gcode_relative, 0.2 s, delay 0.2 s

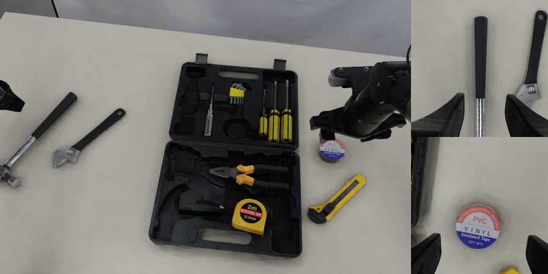R 438 -199 72, 20 4 -98, 20 -98 0, 73. L 380 443 121, 28 -29 -91, -36 -92 18, 37. Camera -7 -2 715, 52 9 -85, 17 -99 0

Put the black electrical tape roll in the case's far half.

T1 G91 G1 X-1.0 Y0.6 Z-20.5 A0.0 B0.1 C0.1 S74.0
T2 G91 G1 X0.0 Y0.0 Z0.0 A0.0 B0.0 C0.0 S37.7
